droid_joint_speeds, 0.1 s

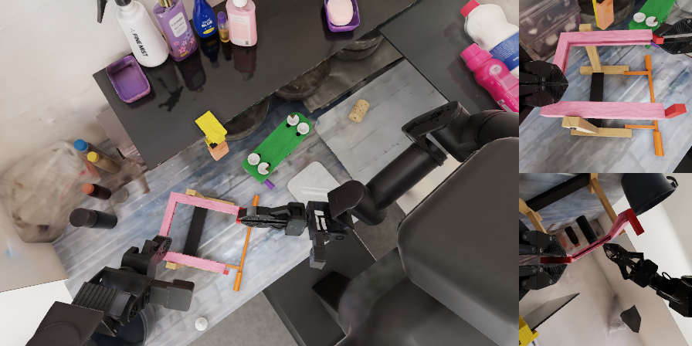R joints -34 -26 109 -94 23 17 -52, 261 155 173, 60 79 11, 33 -38 87, 10. L joints 95 80 69 -118 -27 -22 -35, 318 350 191, 29 -30 -91, -63 66 -42, 0. Camera 188 155 950, 18 -12 -98, -56 -83 0

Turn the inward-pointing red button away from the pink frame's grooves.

[0.07, 0.08, -0.10, 0.36, -0.35, -0.87, -0.23, 1.00, 0.00, 0.00, 0.00, 0.00, 0.00, 0.00, 0.00, 1.00]
